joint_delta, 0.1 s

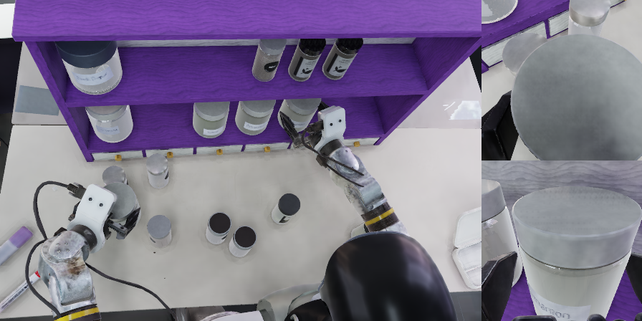R joints -35 -26 21 10 31 15 -3, 438 -79 115, 92 35 -18, 35 -94 0, 80. L joints 13 64 23 0 -38 24 -53, 264 297 93, 69 -44 -58, -54 -84 1, 70. Camera 13 201 859, 38 -17 -91, -12 -98 13

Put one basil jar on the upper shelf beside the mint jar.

R527483494456510513495501 L500500500500500500500494
